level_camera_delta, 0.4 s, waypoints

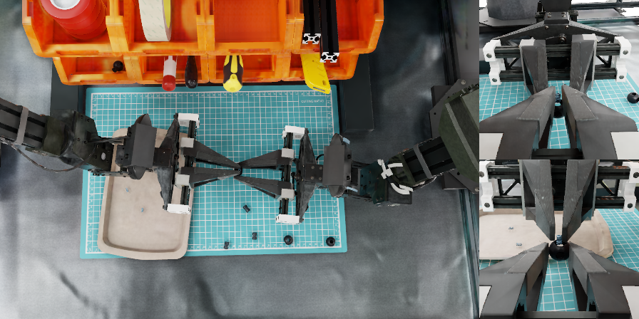R 27 728 117, -100 0 9, 9 1 100, 13. L 11 709 118, 100 1 -9, -9 -1 -100, 2. Camera 800, 3 98 18, 100 -3 0

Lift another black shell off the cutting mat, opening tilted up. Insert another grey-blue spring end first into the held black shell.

R500500500500500500487 L499501501500500500515
